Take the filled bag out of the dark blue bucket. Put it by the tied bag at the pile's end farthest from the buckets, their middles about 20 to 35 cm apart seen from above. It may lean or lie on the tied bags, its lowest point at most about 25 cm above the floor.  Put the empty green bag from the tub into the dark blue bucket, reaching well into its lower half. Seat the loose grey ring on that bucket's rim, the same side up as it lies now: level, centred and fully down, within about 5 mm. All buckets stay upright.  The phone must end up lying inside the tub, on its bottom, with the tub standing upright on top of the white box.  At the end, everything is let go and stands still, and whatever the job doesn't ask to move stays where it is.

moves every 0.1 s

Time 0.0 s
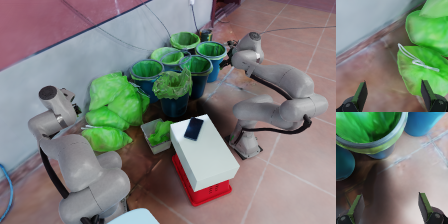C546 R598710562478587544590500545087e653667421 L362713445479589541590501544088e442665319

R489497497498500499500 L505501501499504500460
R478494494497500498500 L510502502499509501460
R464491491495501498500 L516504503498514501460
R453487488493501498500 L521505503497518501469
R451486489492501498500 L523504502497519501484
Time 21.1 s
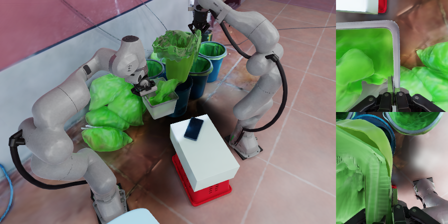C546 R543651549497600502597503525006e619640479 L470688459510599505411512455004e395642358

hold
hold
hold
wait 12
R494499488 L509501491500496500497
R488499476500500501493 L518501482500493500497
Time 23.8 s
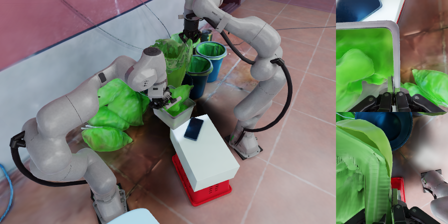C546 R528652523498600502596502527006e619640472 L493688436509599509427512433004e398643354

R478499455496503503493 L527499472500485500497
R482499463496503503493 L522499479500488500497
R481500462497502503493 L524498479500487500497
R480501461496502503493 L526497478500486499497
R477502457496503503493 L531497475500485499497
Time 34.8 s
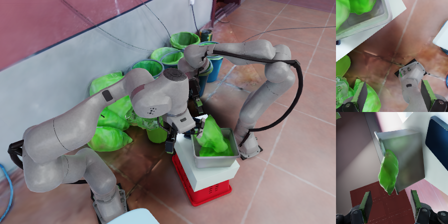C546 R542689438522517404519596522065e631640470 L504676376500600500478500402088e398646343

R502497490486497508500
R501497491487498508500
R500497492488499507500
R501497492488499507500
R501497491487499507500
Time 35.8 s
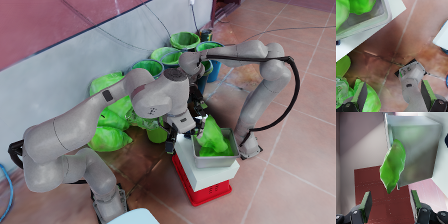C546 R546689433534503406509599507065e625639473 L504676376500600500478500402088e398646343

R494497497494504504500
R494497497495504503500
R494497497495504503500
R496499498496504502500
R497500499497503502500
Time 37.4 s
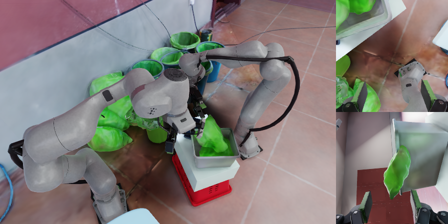C546 R544688430530498405506600500065e626639473 L504676376500600500478500402088e398646343

R514501467
R515500470
R513500476
R511499481503501499500
R508499485503501498500
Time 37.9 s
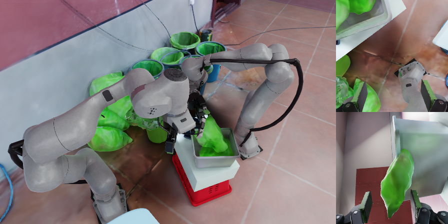C546 R548688421531498405505600500065e630639470 L504676376500600500478500402088e398646343

R507499487502501498500
R506499488
R507500488
R507500487502500498500
R507499488503500498500
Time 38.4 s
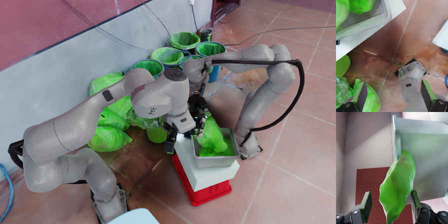C546 R549688418531498405505600499065e632640469 L504676376500600500478500402088e398646343

R506499490503500498500
R505499493503501498500
R504499495503501498460
R504499496502501498460
R504499496502501498460
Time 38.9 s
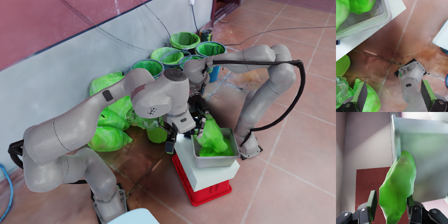C546 R549688416531498405506600500042e633640468 L504676376500600500478500402088e398646343

R503499497502500499460
R503500498502500500466
R502502498502500500475
R502503499501500500480
R501503500500500500480
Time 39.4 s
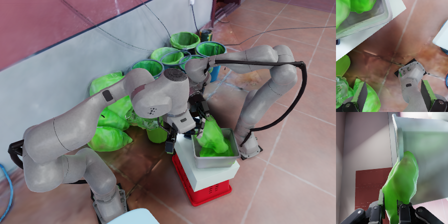C546 R550687416530500405506600501020e635640467 L504676376500600500478500402088e398646343

R500504500500500500480
R500503501
R500503501
R499503501
R499503501
R499503501
R499502501
R499502501
R499502500
R500502500
R500502500
R500502500
R500502500
R500491500
R500481501
R500462501
R500443501
R500426501
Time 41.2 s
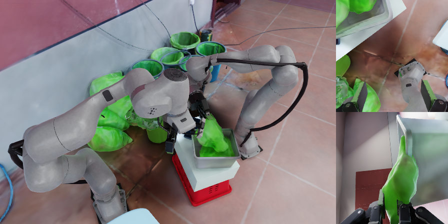C546 R549682415529500404507600502020e637641466 L504676376500600500478500402088e398646343

R502416503
R504413505
R504414507
R504436507
R504457508498498499490
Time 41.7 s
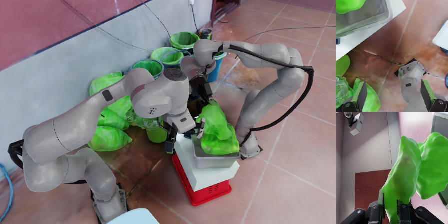C546 R549659414528503404505600505021e644642464 L504676376500600500478500402088e398646343

R503474508497497499490
R503481508496497498490
R502482508496497498490
R502482508496497498490
R501484507496498499490
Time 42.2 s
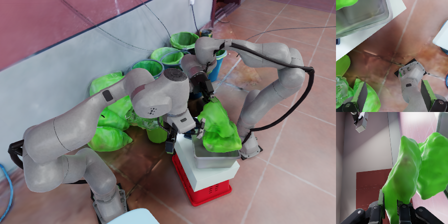C546 R550655415529502404506600504021e645642464 L504676376500600500478500402088e398646343

R499489505497498499490
R498494502
R498498500
R498500498
hold
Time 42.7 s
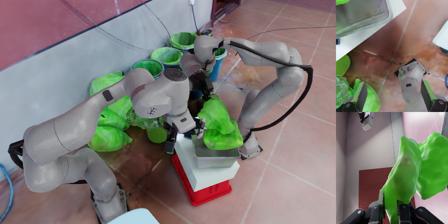C546 R550653416531499405507600501021e643642465 L504676376500600500478500402088e398646343

hold
hold
hold
hold
R497496513502501501490
R494493525504502501490
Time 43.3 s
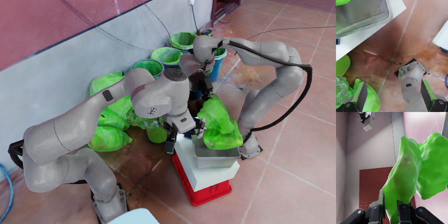C546 R549652417531499405507600501020e642641466 L504676376500600500478500402088e398646343

R490490537507502501490
R487491546509502501490
R484492549510502500490
R487496538508501500490
R487498538509501500490
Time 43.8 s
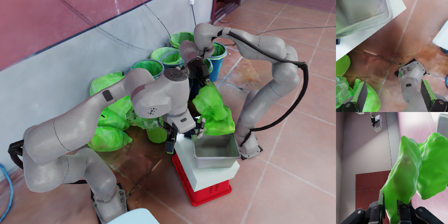C546 R546646431526505404505600506020e639640469 L504676376500600500478500402088e398646343

R487500539511501500490
R486498544512501500490
R490499535510501499490
R490501538512501499490
R490506541515502500490
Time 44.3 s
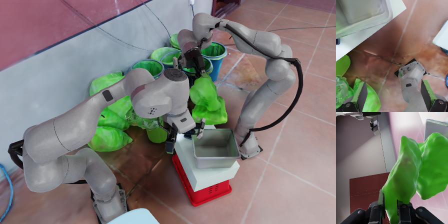C546 R541644444524514404505599516020e633640473 L504676376500600500478500402088e398646343

R491507541516503500490
R491508546519504500490
R492510549521505500490
R493511543520504500490
R493511544520505500490
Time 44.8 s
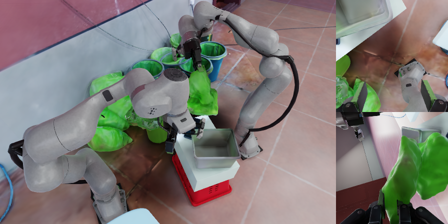C546 R538647459518534408505593535020e628639476 L504676376500600500478500402088e398646343

R493512546522505500490
R494512542519504500490
R493511545520505501490
R492513548521505501490
R492512544519505502490
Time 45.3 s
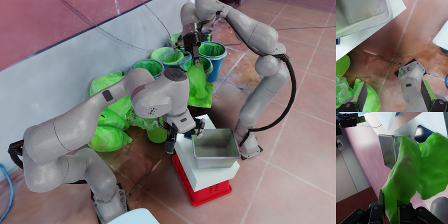C546 R536650473512554417509583555020e625639478 L504676376500600500478500402088e398646344

R490512547520505503490 L503501505499504499500
R487514550520505503490 L505502510499508499500
R488514547519504503490 L507502513499509499500
R486514549518504503490 L510503518498511499500
R485515551518504503490 L513503522498513498500
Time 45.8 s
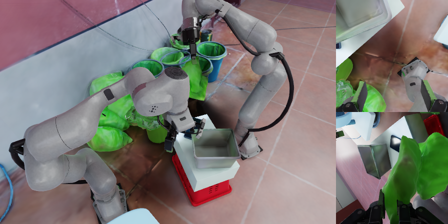C546 R533654488506570429512570570020e622639481 L505677378500600499469499405088e399645345

R485515550518503503490 L514503524498513498500
R484515551517503503490 L515503525498514498500
R483515552517503503490 L515503524499514498500
R483515552517503503490 L515503523499514498500
R482516553516503502490 L515503522499514498500
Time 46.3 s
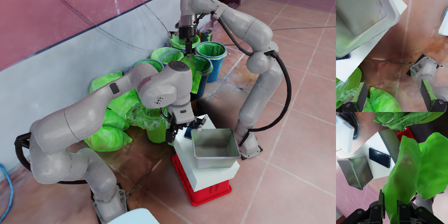C546 R527659503501582443516556581020e617640484 L508678386501600496454496411088e402643349

R481516553516502502490 L515503521499514498500
R481517553515502502490 L515503521499514498500
R486512541512501502490 L513502516500511498500
R486512541512501502490 L513503515500511498500
R485513544512501502490 L513503515500512498500
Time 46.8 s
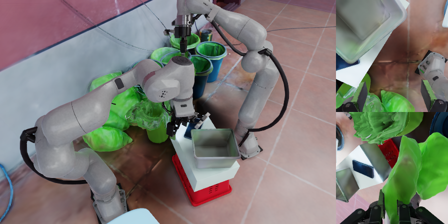C546 R521665517498589454519546587020e612641488 L511678393501600493442495419088e406642353

R483514549514501502490 L514503517499513498500
R486511542512500501490 L512503515499510498500
R486513542512500501490 L514503516499511498500
R485515545512501501490 L515504517499512498500
R483518549513501502490 L516504519500514498500
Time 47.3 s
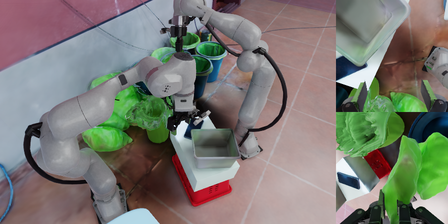C546 R514670530496593465522535591020e608643491 L514679398502600491431494428088e408641357

R485526545512501502490 L517505521499515498500
R488534540511500501490 L518505522499516498500
R492535532509499501490 L517505521499515499500
R499541521507498500490 L517505520499514499500
R503545513505498500490 L517504519500514499500
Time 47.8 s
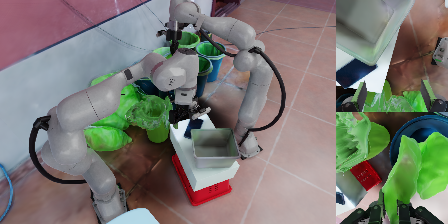C546 R508682541494596472524529593020e605644493 L517680406501599488420494441088e413640363

R507549508505498500490 L516504519500514499500
R510538506505498500490 L513503514500511499500
R513538503505497500490 L513504514500511499500
R515538502505497501490 L513504514500511499500
R515542502505497501490 L514504516499513499500
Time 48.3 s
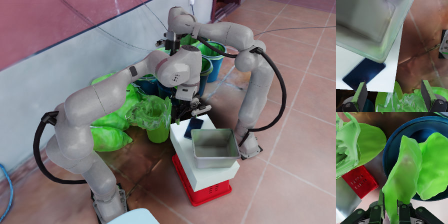C546 R506698542494596472525529593020e606643492 L520681411501599486412494453088e417639367

R515535502505497501490 L512504514500510499500
R515537501505497501490 L513505515499511500500
R514538502505497501490 L513506515500512500500
R514543502505497501490 L514506516499513500500
R514535502505497501490 L511505513500511500500
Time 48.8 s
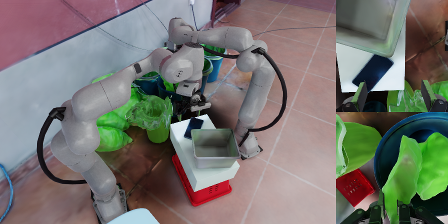C546 R507714542494596472525529592020e607643491 L524682417501599484406496465088e421640372

R513536502505497501490 L511506514499511500500
R513537502505497501490 L511507515499512501500
R512541502505497501490 L512507516499513501500
R512533502504496501490 L511507513500510501500
R511535502504496501490 L512508514500511501500
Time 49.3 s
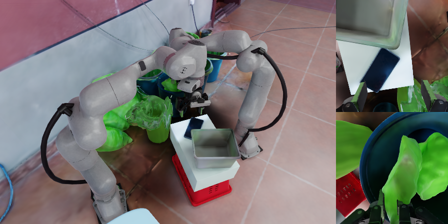C546 R508728542494596473526528593020e607643491 L527683423500598482403496477088e426640377

R510538503504496501490 L511510515499512501500
R508544504504497501490 L512511518499513500500
R507536504504497501490 L510510515499510501500
R506537504503496501490 L512514519499513501500
R505537504503496501490 L515517523499516500500
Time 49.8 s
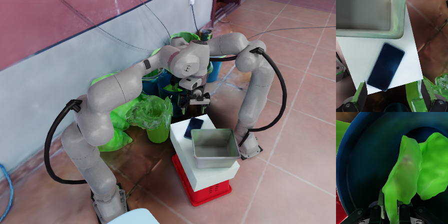C546 R509742542495596474526527593020e606643492 L530687428499598481400497491088e431642382

R504532504503496502490 L518522529499519500500
R504527504503496502490 L520526533498520500500
R503516503502497502490 L521529535498521500500
R503507503502497502490 L521529533498520500500
R503501503502497502490 L518523525499515500500
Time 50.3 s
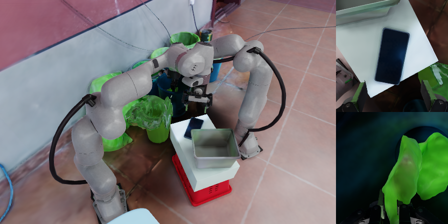C546 R509751542495597474526526593020e604644493 L535695440495598478401499516088e439646390

R502499503502497502490 L516519520499513500500
R502499503502497502490 L513515516500512500500
R502499503502497502490 L511512514500511500500
R503499502502497502490 L510511512500509501500
R504500502 L509511510500508501500
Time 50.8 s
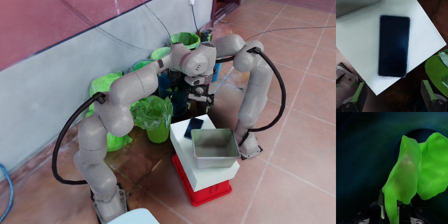C546 R509751542494597475523526594020e604644493 L538700446494597477404501528088e445649396

R505499501 L508509506500506501500
R504498499 L507508505500506501500
R504497499 L506508504501505501500
R503497499 L506508505501506501500
R502498500 L507509505501506501500
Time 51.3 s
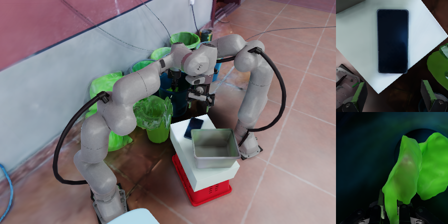C546 R510750542494597475522525594020e605644493 L539702449494597477406502533088e447651399

L507509504500505501500
R501501501500500499530 L506508502500504502500
R500502501500500499530 L505507501501503502500
R500501501500500499530 L505505499501502502500
R499501501500500499521 L505504498
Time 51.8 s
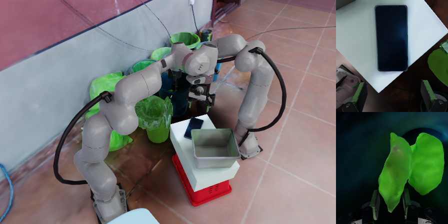C546 R510750542494597476522525594045e605644492 L540703451493597477406502535088e448652400

R499501501500500500509 L504504497
L504504497
L504504497
L503503498
L502502499
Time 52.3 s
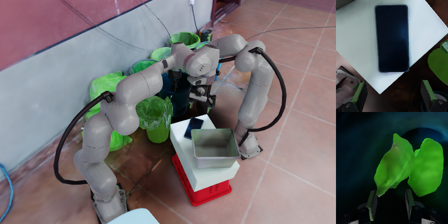C546 R510750542494597476522525594049e605644492 L541704450491597477407500536088e449653400

hold
hold
hold
hold
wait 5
R499487502
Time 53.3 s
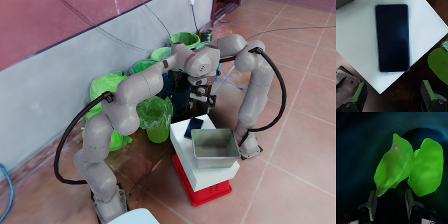C546 R510750543494597476522525594049e605644492 L541704450491597478407500537088e449653400

R500472503
R501449506
R504429507
R508419513
R510417518502502499500
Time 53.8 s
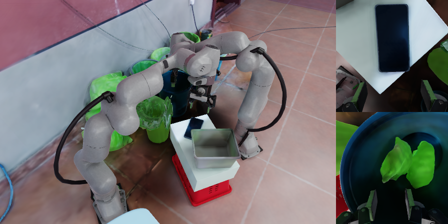C546 R508733546492597476521525595049e607643492 L541704450491597478407500536088e449653400

R510434527504503500490
R508451533505503501490
R507466536505503502490
R506477539505503502500
R505481543505502502500
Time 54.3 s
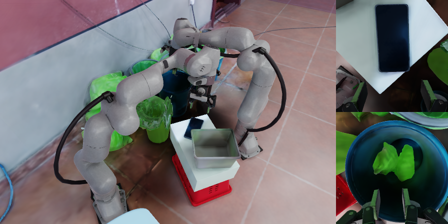C546 R510716559487598483524519595039e609643492 L541704450491597478407500536088e449653400

R502484546506501503500
R500489539505500502500
R498489541506500502500
R498489543507500503500
R497486547507501504500
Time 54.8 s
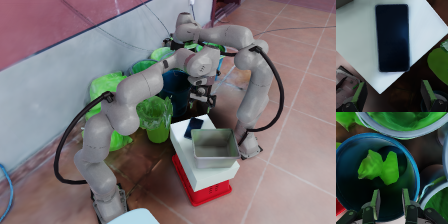C546 R510712574482598491526514596039e607644495 L541704450491597478407500536088e449653400

R499488539506500503500
R499487541506500503500
R498486543507500503500
R498485546507501504500
R499488540506501503500
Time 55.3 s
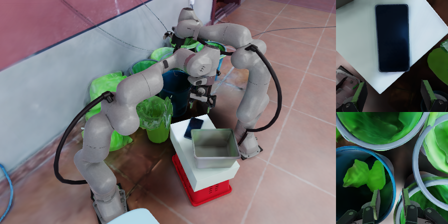C546 R510708589477597499528508596039e606645500 L541704450491597478407500536088e449653400

R499489536505500502500
R498490532505500502500
R497490528505500502500
R498491525504500502500
R499493521503499501500
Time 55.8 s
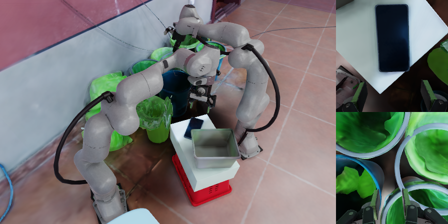C546 R510705599474596505530503595039e604647503 L541704450491597478407500536088e449653400

R499493517503499501500
R499494515
R498494514
R499494513502499501500
R499494513
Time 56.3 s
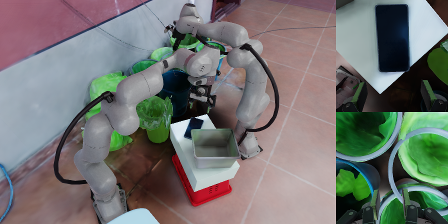C546 R510704604473596507530502595039e603648505 L541704450491597478407500536088e449653400

R499495511
R499496508
R499497505
R499497503
R499497502
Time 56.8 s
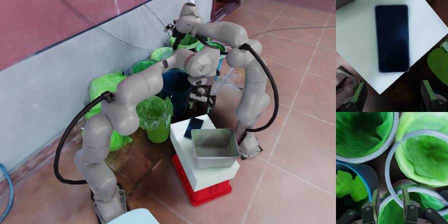C546 R510703606472596508530501595039e602649506 L541704450491597478407500536088e449653400

R500497502
R500498501
hold
hold
R501500498
